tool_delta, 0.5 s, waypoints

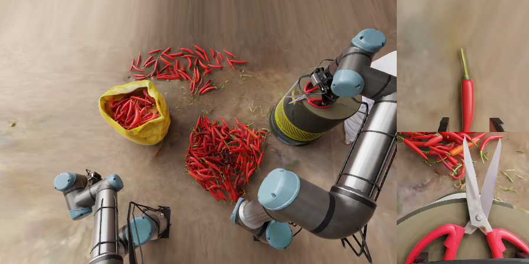R 467 763 421, 0 100 0, -25 0 97, 88. L -577 1059 57, 1 100 0, -41 1 91, 45. Camera 1131, -5 94 32, 100 6 0

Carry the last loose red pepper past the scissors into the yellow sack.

R500500500500501500500 L518500555500500499486
